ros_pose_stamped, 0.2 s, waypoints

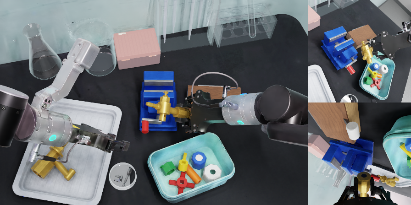R 517 -69 115, 45 56 -69, -89 28 -36, 23. L 452 82 152, 13 -63 -77, -69 -62 38, 35. Camera 98 59 852, 52 -8 -85, -15 -99 0
right_pose: {position: {x: 0.5169, y: -0.0687, z: 0.1146}, orientation: {x: -0.597, y: 0.701, z: 0.073, w: 0.384}}
right_gripper: {position: 0.0229}
left_pose: {position: {x: 0.4523, y: 0.0819, z: 0.1524}, orientation: {x: 0.880, y: -0.331, z: 0.183, w: 0.287}}
left_gripper: {position: 0.0350}

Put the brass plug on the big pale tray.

right_pose: {position: {x: 0.5063, y: -0.0614, z: 0.1148}, orientation: {x: -0.576, y: 0.703, z: 0.041, w: 0.416}}
right_gripper: {position: 0.0095}
left_pose: {position: {x: 0.4724, y: 0.0749, z: 0.1849}, orientation: {x: 0.865, y: -0.338, z: 0.181, w: 0.324}}
left_gripper: {position: 0.0358}
